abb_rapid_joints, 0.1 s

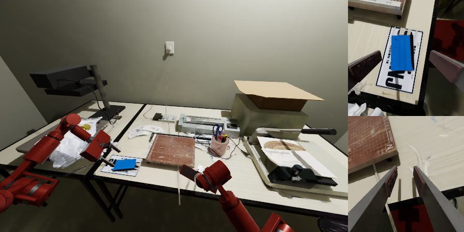R joints 128 -104 -124 -88 -15 100 60, 488 -117 53, 58 -8 -81, -42 -88 -21, 31. L joints -135 -70 111 -69 -61 97 69, 573 350 97, 3 -52 -85, -100 -6 0, 94. Torso joints 580. Base. Camera 107 1 679, 85 0 -53, 0 -100 0
T_ROB_R: MoveAbsJ [127.7,-104.5,-123.5,-87.9,-14.7,100.2,60.2], vmax, fine, tool0;
T_ROB_R: g_MoveTo 30.5;
T_ROB_L: MoveAbsJ [-135.0,-70.0,110.8,-68.9,-60.6,97.4,68.7], vmax, fine, tool0;
T_ROB_L: g_MoveTo 94.0;
Set_torso [579.9];
Set_base [0.0,0.0,0.0];

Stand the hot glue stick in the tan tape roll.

T_ROB_R: MoveAbsJ [124.3,-107.4,-132.4,-88.9,-18.1,99.4,54.2], vmax, fine, tool0;
T_ROB_R: g_MoveTo 30.3;
